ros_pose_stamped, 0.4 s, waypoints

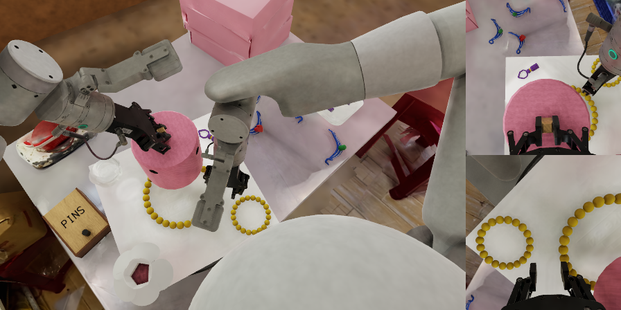R 302 -46 259, -11 14 -98, 66 75 3, 33. L 416 25 387, 1 -50 -87, -100 -2 0, 14. Camera 108 37 897, 37 -19 -91, -47 -89 0
right_pose: {position: {x: 0.3016, y: -0.0455, z: 0.2586}, orientation: {x: -0.348, y: -0.933, z: -0.048, w: 0.079}}
right_gripper: {position: 0.0327}
left_pose: {position: {x: 0.4162, y: 0.0251, z: 0.3870}, orientation: {x: 0.690, y: -0.676, z: 0.186, w: 0.179}}
left_gripper: {position: 0.0139}

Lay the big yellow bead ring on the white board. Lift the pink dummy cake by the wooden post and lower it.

right_pose: {position: {x: 0.2796, y: -0.0693, z: 0.2552}, orientation: {x: -0.393, y: -0.901, z: -0.096, w: 0.157}}
right_gripper: {position: 0.0338}
left_pose: {position: {x: 0.3647, y: 0.0425, z: 0.3665}, orientation: {x: 0.691, y: -0.675, z: 0.184, w: 0.181}}
left_gripper: {position: 0.0000}
